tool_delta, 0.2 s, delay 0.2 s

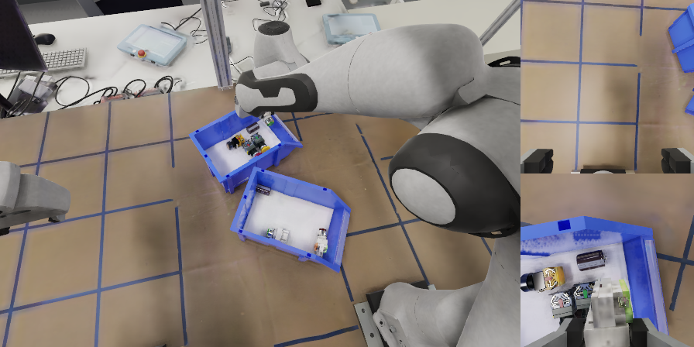R 24 631 499, -3 100 -3, 91 4 42, 28. L -393 412 94, 2 100 1, 97 -2 24, 78. Camera 799, 0 91 41, 100 0 0

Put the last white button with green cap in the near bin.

R447505457499500511472
